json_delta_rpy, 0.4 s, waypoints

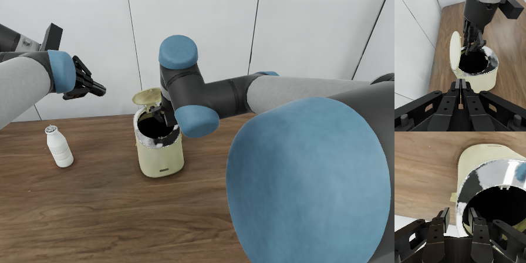R 525 -7 150, 38 3 -92, -20 98 -5, 30. L 526 182 265, 15 -72 -67, -97 1 -22, 1. Camera -116 11 707, 72 -9 -69, -12 -99 1

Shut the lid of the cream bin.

{"right": {"position": {"x": -10.6, "y": -4.7, "z": 27.4}, "rotation": {"roll": -0.2, "pitch": -0.1, "yaw": 0.0}}, "left": {"position": {"x": 2.4, "y": -5.1, "z": 1.0}, "rotation": {"roll": 0.0, "pitch": 0.1, "yaw": 0.0}, "grip": 0.00}}
